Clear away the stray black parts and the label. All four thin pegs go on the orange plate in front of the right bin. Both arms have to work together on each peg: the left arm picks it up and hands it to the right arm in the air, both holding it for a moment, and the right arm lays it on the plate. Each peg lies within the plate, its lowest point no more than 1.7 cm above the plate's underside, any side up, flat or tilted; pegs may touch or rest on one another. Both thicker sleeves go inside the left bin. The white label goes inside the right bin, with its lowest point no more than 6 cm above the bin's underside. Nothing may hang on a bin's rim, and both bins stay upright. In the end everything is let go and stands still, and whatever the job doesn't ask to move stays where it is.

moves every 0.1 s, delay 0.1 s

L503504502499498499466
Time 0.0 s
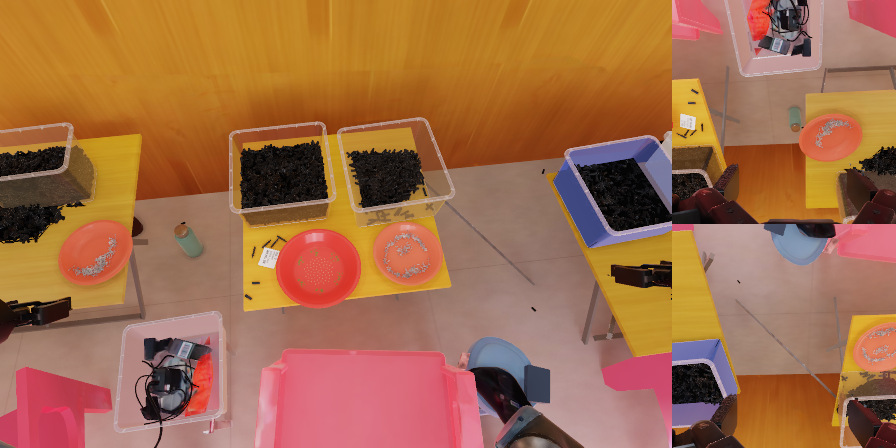C562 R640683327498587549400501493088 L375684307498588548400501494087

L507508504499497499466
L516520509497493497467
L523528512496490496482
L534541518493485493500
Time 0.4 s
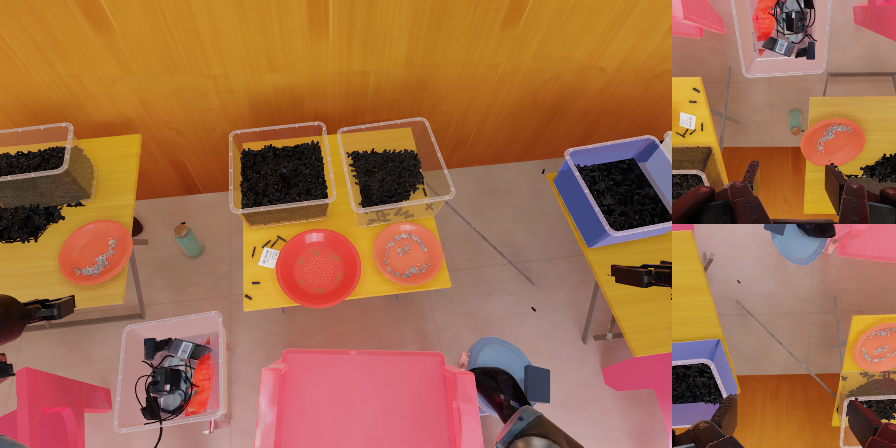C562 R640683327498587549400501493088 L379689308497589546401503488055

L540547522492482492500
L544553524491480491500
L544553524492479491500
L545554524491479491500
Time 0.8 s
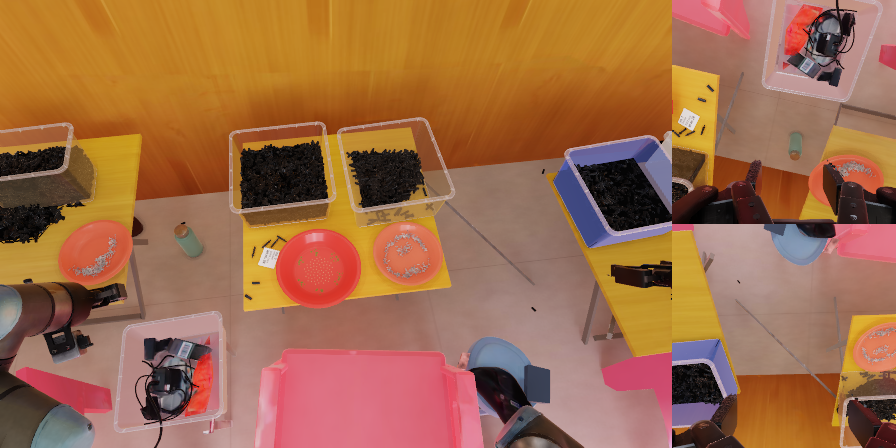C562 R640683327498587549400501493088 L394706316497593536407510465053

L546554524491479491500
L546554524491479491500
L545554523491479491500
L545554524491479491500
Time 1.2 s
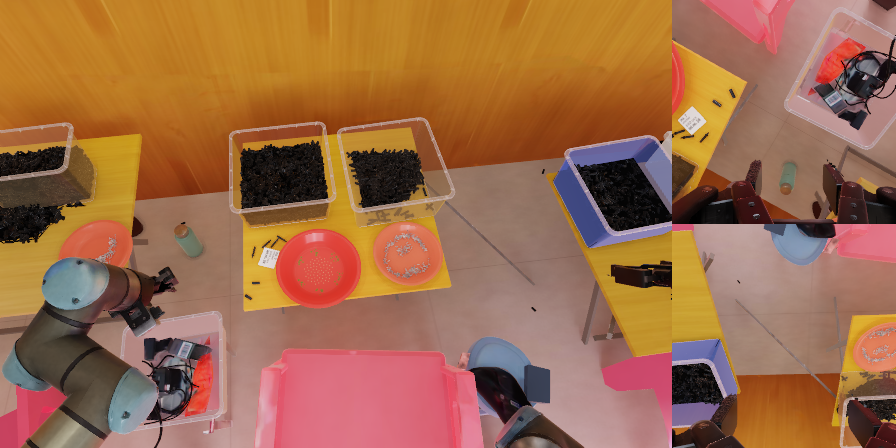C562 R640683327498587549400501493088 L410725325499597525422515440053

L544554524492480491500
L543554524493483493500
L541556523494486494500
L538558522496490496500
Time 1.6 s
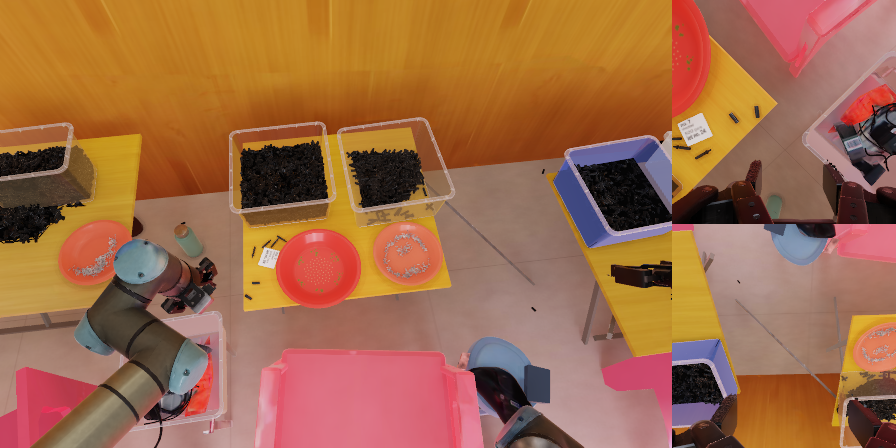C562 R640683327498587549400501493088 L426746333505599515440515421053

L536560522497492496500
L529555518498496498500
L524549515
L516532510
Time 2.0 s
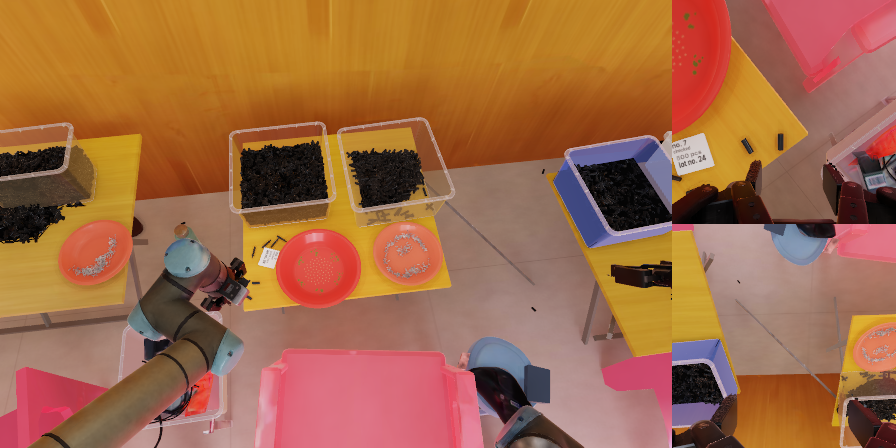C562 R640683327498587549400501493088 L439767340507599512448514416053

L511522507
L505509503
L502504502
hold
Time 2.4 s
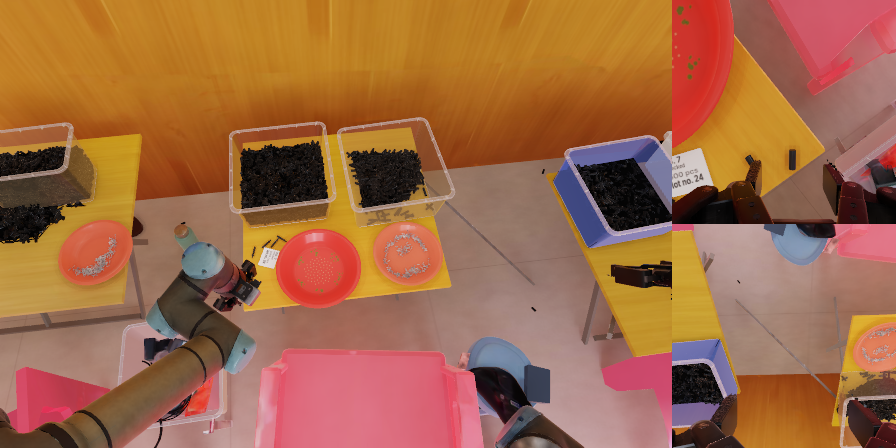C562 R640683327498587549400501493088 L442774342507599512448514416053

hold
L500506502496499502470
L500512502493499504470
L500521502491499506470
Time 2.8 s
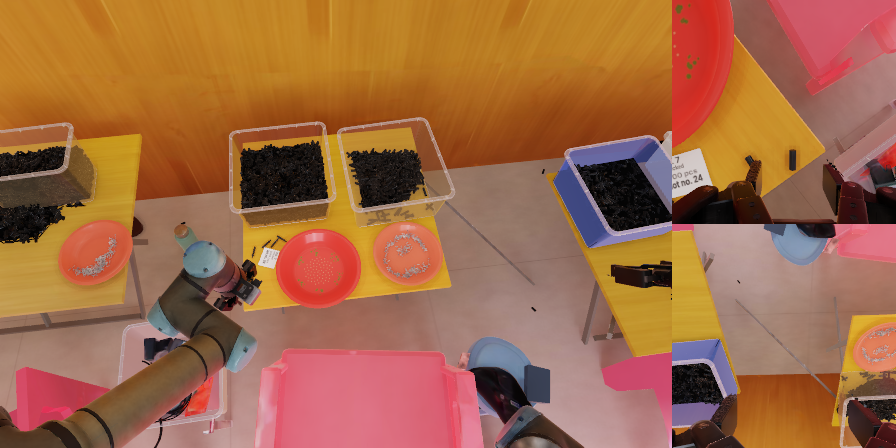C562 R640683327498587549400501493088 L442775343506599509448511415046

L500526502491500505486
L500524502494500503500
L500518500
L500509500
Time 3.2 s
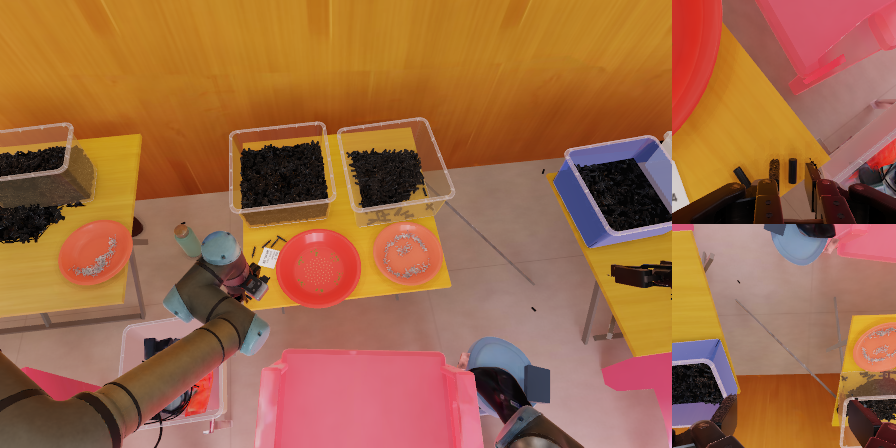C562 R640683327498587549400501493088 L442783343500600500448500415023

L500506499
L500502500
hold
hold
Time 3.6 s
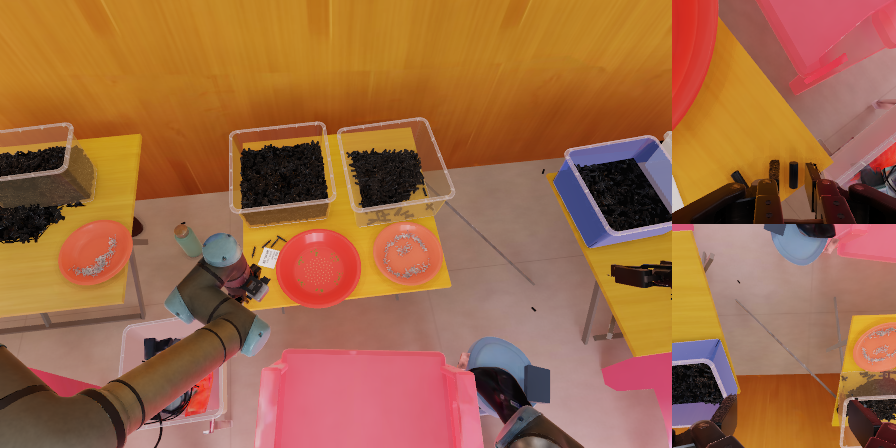C562 R640683327498587549400501493088 L442785343500600500448500415023

hold
L500501499500500500476
L500501499500500500476
L500500499500500500476
L500500499500500500491
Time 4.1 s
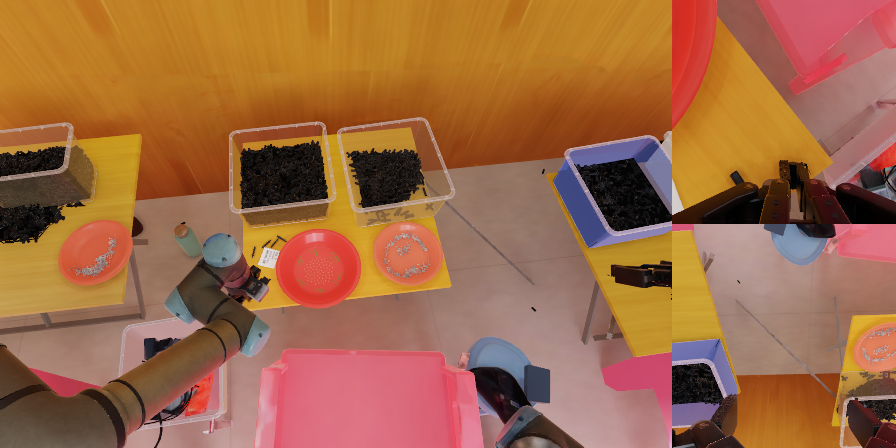C562 R640683327498587549400501493088 L442785343500600500448500415007

L500500499500500500493
L500500500500500500493
L500494500500500500493
L500487501
L500469505
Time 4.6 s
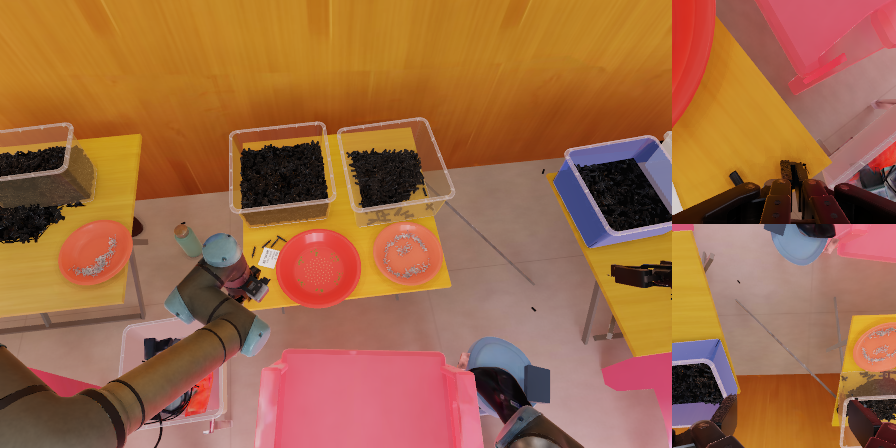C562 R640683327498587549400501493088 L442784343500600500448500415006

L500456508
L500446517502504500493
L501445524503508501493
L503452541507519501493
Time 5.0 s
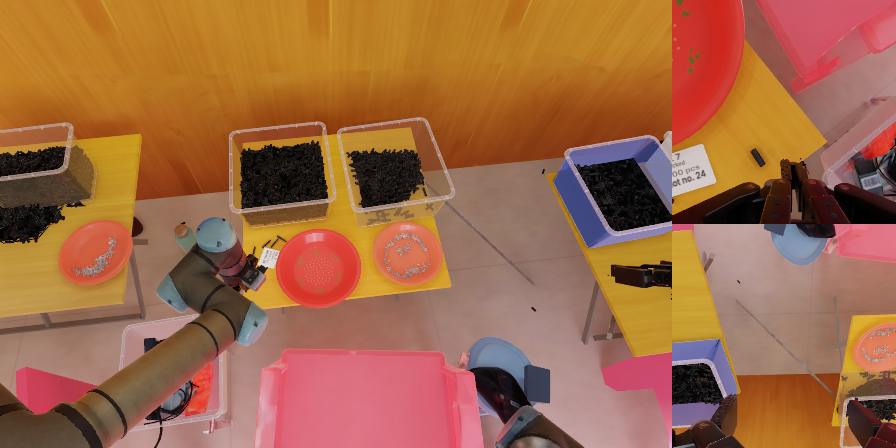C562 R640683327498587549400501493088 L442769347500600501446500416006

L505461552509527501493
L506468563511535501493
L507468566512537502493
L508471569512535502493
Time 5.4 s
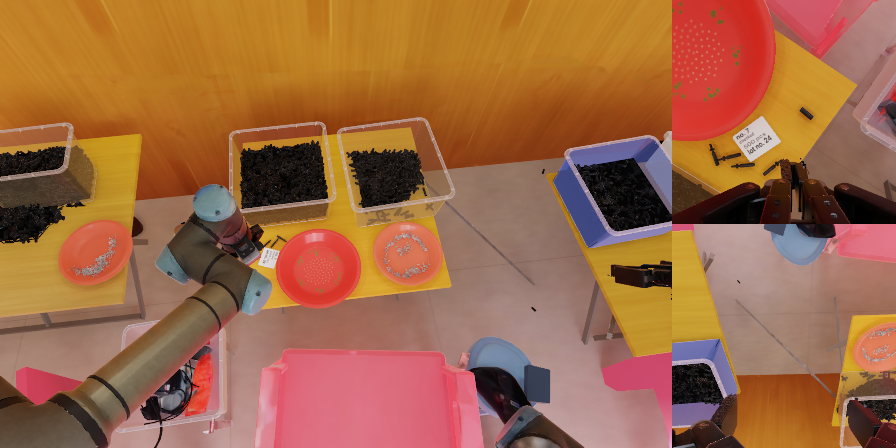C562 R640683327498587549400501493088 L445754366501599512420508441006

L508474570511532502493
L510483571507521501493
L511489572504512500493
L511500567501504500493
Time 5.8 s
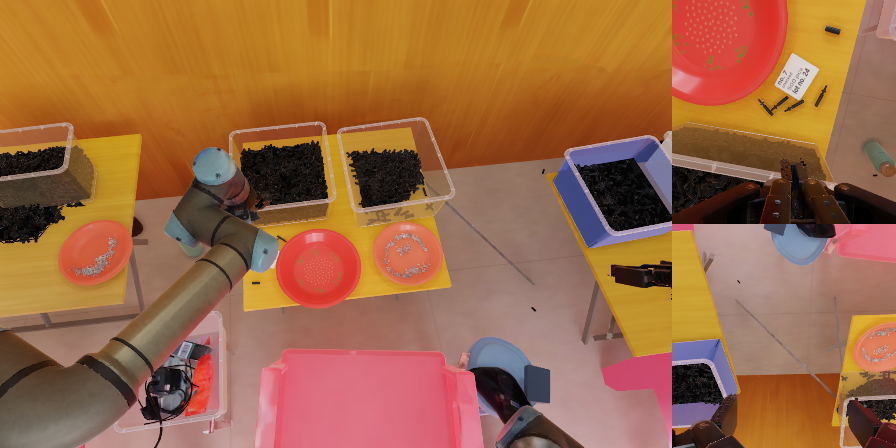C562 R640683327498587549400501493088 L449746392506597523404512474006

L509505561
L506517543
L503525530
L500534516
